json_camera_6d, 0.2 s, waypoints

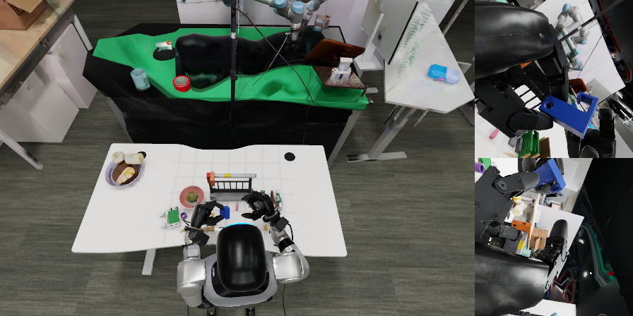R 26 182 944, -93 9 -36, -4 -99 -16, 53, tips -10 55 129, -3 119 127, -44 50 62. L -52 206 969, 97 -4 24, -1 98 19, 21, tips -14 -74 125, -13 -104 124, -52 -47 58. Camera 1138, -1 -57 -82
{"right": {"position": [0.026, 0.182, 0.944], "rotation": [0.367, 0.137, -0.920, -0.035, -0.986, -0.161], "gripper": 0.053, "thumb": [-0.010, 0.055, 0.129], "index": [-0.003, 0.119, 0.127], "middle": [-0.044, 0.050, 0.062]}, "left": {"position": [-0.052, 0.206, 0.969], "rotation": [0.242, 0.190, -0.951, -0.010, 0.981, 0.193], "gripper": 0.021, "thumb": [-0.014, -0.074, 0.125], "index": [-0.013, -0.104, 0.124], "middle": [-0.052, -0.047, 0.058]}}

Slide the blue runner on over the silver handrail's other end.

{"right": {"position": [0.019, 0.177, 0.969], "rotation": [0.147, 0.073, -0.986, -0.165, -0.981, -0.098], "gripper": 0.061, "thumb": [-0.010, 0.055, 0.129], "index": [-0.002, 0.117, 0.127], "middle": [-0.044, 0.050, 0.062]}, "left": {"position": [-0.078, 0.218, 1.008], "rotation": [0.278, -0.037, -0.960, 0.139, 0.990, 0.001], "gripper": 0.000, "thumb": [-0.014, -0.074, 0.125], "index": [-0.013, -0.104, 0.124], "middle": [-0.052, -0.047, 0.058]}}
